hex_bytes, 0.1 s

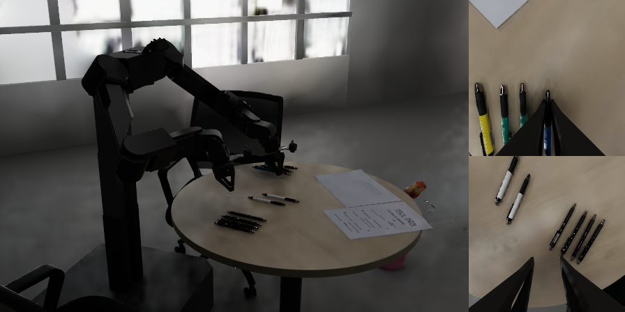R -12 697 1623, 33 94 1, 4 0 -100, 41. L 176 775 1935, 29 94 -17, -47 -1 -88, 10. Camera 797, 0 34 94, 100 0 0

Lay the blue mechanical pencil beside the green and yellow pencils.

80380280480080080093A8007FC816800800800F58
